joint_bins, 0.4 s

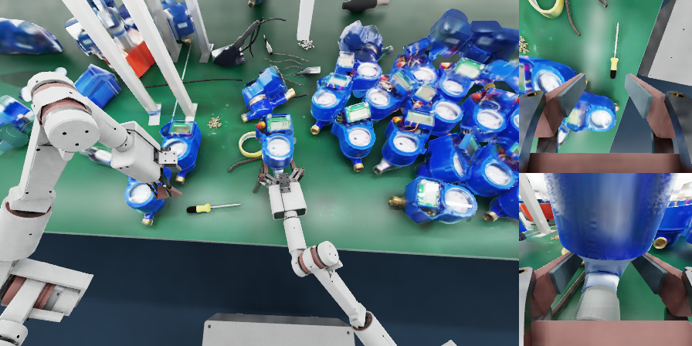R joints 131 -98 -128 -70 -26 44 45, 770 10 57, 96 17 -25, 17 -99 0, 68. L joints -148 -81 129 -88 -50 121 29, 646 255 174, 2 -10 -99, -98 -18 0, 57. Torso joints 422. Base. Camera 443 21 705, 39 6 -92, 3 -100 -5

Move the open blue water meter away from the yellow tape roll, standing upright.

129 129 127 127 128 128 129 90 128 128 128 128 128 128 128 182 128 128 128 128
